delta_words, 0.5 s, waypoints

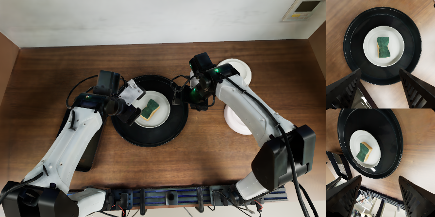R 78 649 272, -36 93 2, 93 36 -8, 83. L -123 643 254, 28 91 31, 74 0 -67, 80. Camera 791, 0 93 37, 100 0 0

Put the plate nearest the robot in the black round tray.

R down 2 tipaway 0 open 1 L up 1 tipaway 0 open 1
